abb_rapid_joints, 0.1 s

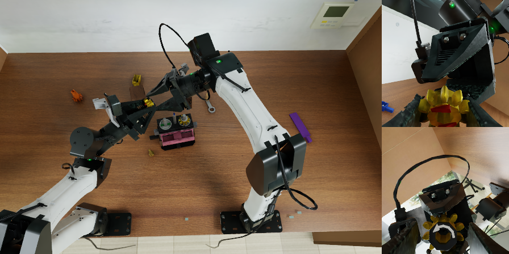R joints 23 103 101 -62 -63 60, 303 47 314, -17 90 -41, -43 -44 -79, 44. L joints -15 66 22 60 39 -31, 290 65 310, 56 -80 22, -81 -48 34, 38. Camera -46 -36 878, 43 -2 -90, -2 -100 2
T_ROB_R: MoveAbsJ [22.9,103.0,101.5,-61.6,-63.0,59.5], vmax, fine, tool0;
T_ROB_R: g_MoveTo 44.2;
T_ROB_L: MoveAbsJ [-15.3,65.7,21.9,60.3,39.1,-30.7], vmax, fine, tool0;
T_ROB_L: g_MoveTo 37.8;

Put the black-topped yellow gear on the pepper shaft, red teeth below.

T_ROB_R: MoveAbsJ [23.3,102.3,101.3,-61.1,-61.7,61.5], vmax, fine, tool0;
T_ROB_R: g_MoveTo 44.9;
T_ROB_L: g_MoveTo 0.0;
